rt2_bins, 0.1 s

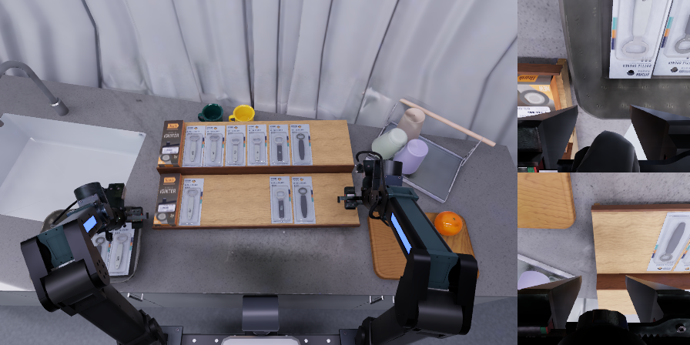R 373 -283 176, 43 0 -90, -1 100 0, 58. L 327 402 110, 35 3 -94, -7 100 1, 57. Camera -5 -6 1035, 47 2 -88, 1 -100 -1

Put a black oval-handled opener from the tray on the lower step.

0 128 128 128 128 128 128 83 122 137 124 127 130 128 83
